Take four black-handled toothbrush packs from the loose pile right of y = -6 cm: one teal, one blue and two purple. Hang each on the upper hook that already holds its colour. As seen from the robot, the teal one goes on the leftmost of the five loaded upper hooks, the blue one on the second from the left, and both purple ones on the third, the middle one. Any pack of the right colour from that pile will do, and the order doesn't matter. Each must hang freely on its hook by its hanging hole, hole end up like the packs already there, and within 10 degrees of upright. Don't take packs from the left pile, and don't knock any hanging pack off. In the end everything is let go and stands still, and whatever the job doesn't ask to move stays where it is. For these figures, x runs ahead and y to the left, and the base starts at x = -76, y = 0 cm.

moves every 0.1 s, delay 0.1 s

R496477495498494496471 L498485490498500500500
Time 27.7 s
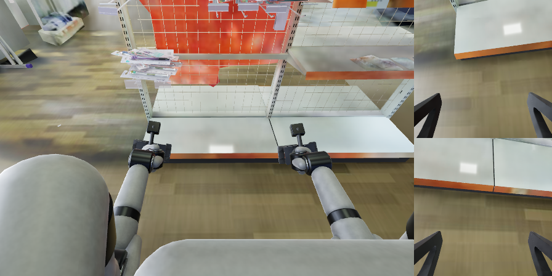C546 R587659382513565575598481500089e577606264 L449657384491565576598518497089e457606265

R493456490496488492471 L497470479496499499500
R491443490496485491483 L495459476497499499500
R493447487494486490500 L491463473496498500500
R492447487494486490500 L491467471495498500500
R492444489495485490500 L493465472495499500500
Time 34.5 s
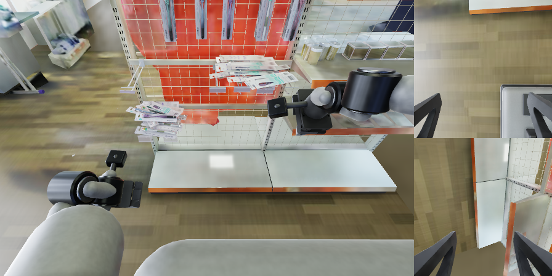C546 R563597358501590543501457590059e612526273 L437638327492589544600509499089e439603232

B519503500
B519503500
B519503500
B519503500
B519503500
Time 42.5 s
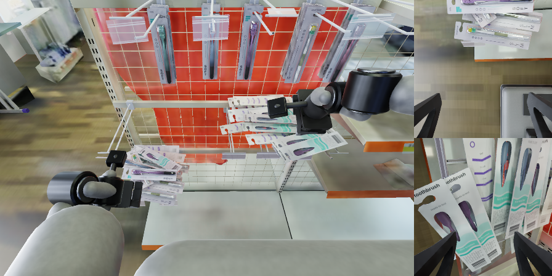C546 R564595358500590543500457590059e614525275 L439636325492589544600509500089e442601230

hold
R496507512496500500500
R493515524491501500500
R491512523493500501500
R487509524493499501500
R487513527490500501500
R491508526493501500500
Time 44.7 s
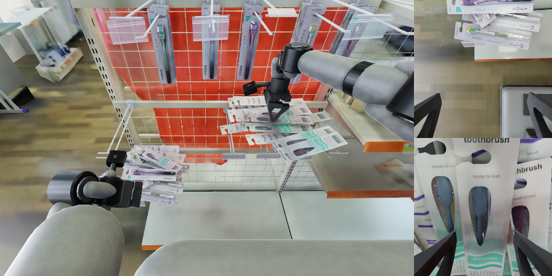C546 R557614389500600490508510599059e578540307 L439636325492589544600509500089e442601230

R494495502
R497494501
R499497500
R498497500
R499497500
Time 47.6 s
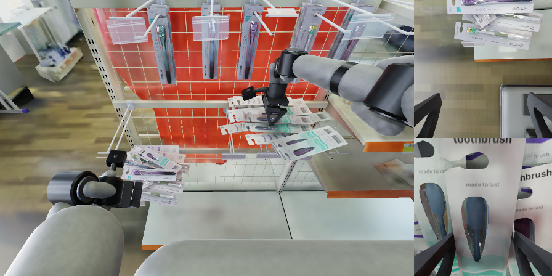C546 R557619388500599488508512599059e571539309 L439636325492589544600509500089e442601230

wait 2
R501498500
R500497500
R500497500500500500495
R500497500500500500495
R500497500500500500495
R499497500
R499497500
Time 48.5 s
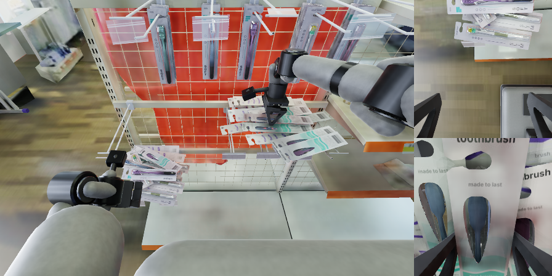C546 R557619388500599488508512599053e571539309 L439636325492589544600509500089e442601230

R499498500
R499498500500500500495
R499498500500500500495
R500498500500500500495
R500498500500500500495
R500499500500500500495
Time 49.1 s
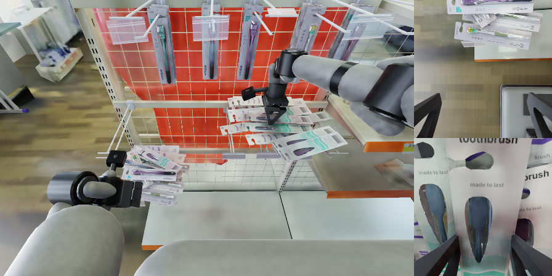C546 R556619388500599488507512599046e571539309 L439636325492589544600509500089e442601230

R500499500500500500495
R500499500500500500495
R501499500500500500495
R500491500500500500509
R500483499
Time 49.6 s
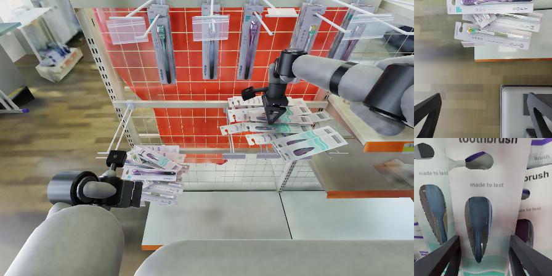C546 R556618388500599488507512599046e571538309 L439636325492589544600509500089e442601230

R501477499
R503476499
R504486499e500487499
R503494499e497492500
R503499500
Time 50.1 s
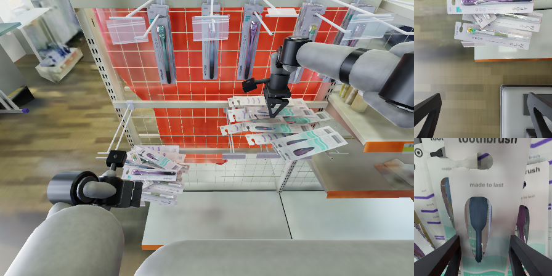C546 R557610388500599488509512599046e573534308 L439636325492589544600509500089e442601230

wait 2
B496500500
B491499500
B486499500
B482498500
B481497500
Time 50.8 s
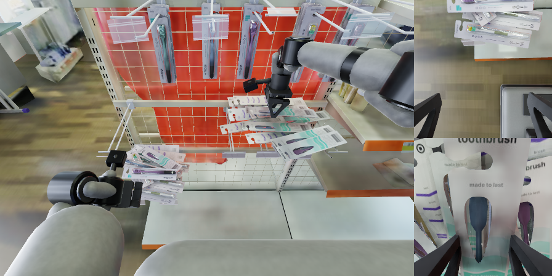C546 R557611387500599488508512599046e573533307 L439636324492589544600509500089e442601229

B481496500
B481496500
B481496500
B481496500
B481496500
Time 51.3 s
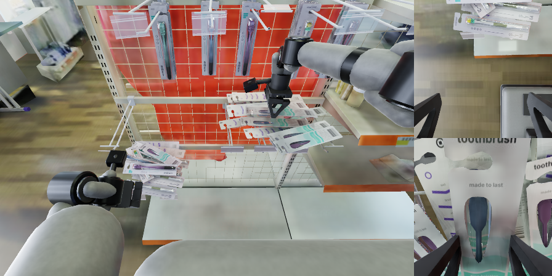C546 R557613386500599488510512599046e572536306 L438638326493589544600509498089e439603231

B481496500
B481496500
B481496500
B481496500
B481496500
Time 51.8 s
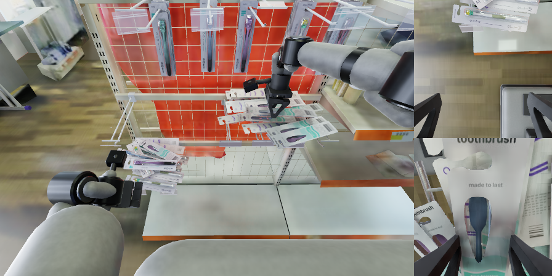C546 R556609390500599488508512599046e572532310 L438635328492589544600509499089e440599233

B481496500
B481496500
B481496500
B481496500
B481496500
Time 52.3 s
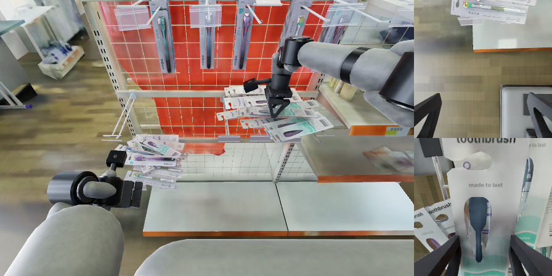C546 R554613384500599488508512599046e570536304 L436639321492589544600509500089e439603226

B485497500
B490497500
B495498500
hold
hold
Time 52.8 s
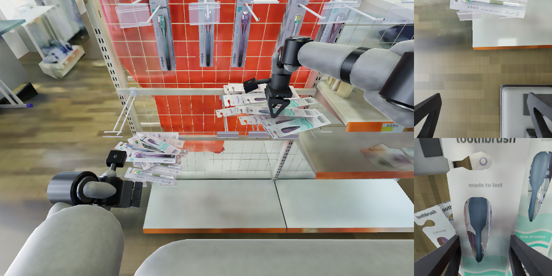C546 R557615384500599488508512599046e573537304 L438640322492589544600509500089e441605227

hold
R490484492507502501500
R480469484515503503500
R479461485517506505500
R489463492517509506500
R490472493515511508500
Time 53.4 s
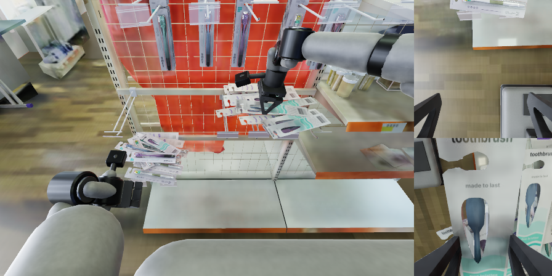C546 R547602379493599510514491599045e585531298 L438640322492589544600509500089e441605227

R485478492513510509500
R485479495513510510500
R487482495513510510500
R488485495512510510500
R489486495511510511500
